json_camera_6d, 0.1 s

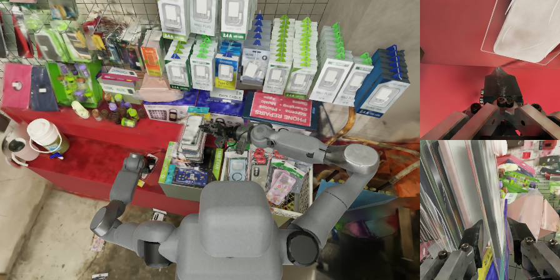R -37 -53 1191, -84 -14 52, -38 -52 -76, 29. L -348 114 1600, 16 -3 99, -98 -16 15, 0. Camera 1512, -2 -48 -88
{"right": {"position": [-0.037, -0.053, 1.191], "rotation": [-0.374, 0.843, -0.387, -0.384, -0.521, -0.763], "gripper": 0.029}, "left": {"position": [-0.348, 0.114, 1.600], "rotation": [-0.157, 0.986, 0.058, -0.975, -0.164, 0.150], "gripper": 0.000}}

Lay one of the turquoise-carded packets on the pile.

{"right": {"position": [-0.031, -0.053, 1.195], "rotation": [-0.386, 0.822, -0.418, -0.441, -0.562, -0.700], "gripper": 0.030}, "left": {"position": [-0.343, 0.094, 1.630], "rotation": [-0.165, 0.986, 0.005, -0.975, -0.164, 0.149], "gripper": 0.000}}
